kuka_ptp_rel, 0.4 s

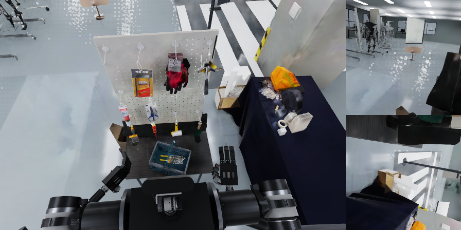R joints 97 -62 -158 -93 -114 81 107, 345 -364 292, 76 64 -13, 65 -71 27, 94, tips -33 88 164, 13 187 209, 8 213 185, 10 232 155. L joints 88 39 132 119 90 -8 128, 368 385 278, 46 -21 -86, -85 16 -50, 101, tips -31 -94 162, 21 -202 202, 14 -227 177, 14 -245 146. Camera -95 -6 1571, 56 -4 -83, -8 -100 -1

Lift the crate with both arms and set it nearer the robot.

R: PTP_REL {A1 6.87, A2 9.56, A3 -4.67, A4 -2.95, A5 -11.67, A6 -22.43, A7 14.58}
R: GRIP(78.3)
R: SET_thumb({thumb_x 2.4, thumb_y 1.5, thumb_z -1.4})
R: SET_index({index_x -19.4, index_y -15.3, index_z -13.1})
R: SET_middle({middle_x -19.9, middle_y -16.4, middle_z -12.7})
R: SET_ring({ring_x -19.0, ring_y -16.3, ring_z -11.5})
L: PTP_REL {A1 -1.89, A2 13.98, A3 -20.31, A4 -1.86, A5 8.83, A6 41.43, A7 -22.48}
L: GRIP(87.9)
L: SET_thumb({thumb_x 2.0, thumb_y -1.3, thumb_z -1.2})
L: SET_index({index_x -17.8, index_y 13.2, index_z -8.9})
L: SET_middle({middle_x -18.2, middle_y 14.1, middle_z -8.6})
L: SET_ring({ring_x -17.7, ring_y 14.0, ring_z -7.6})
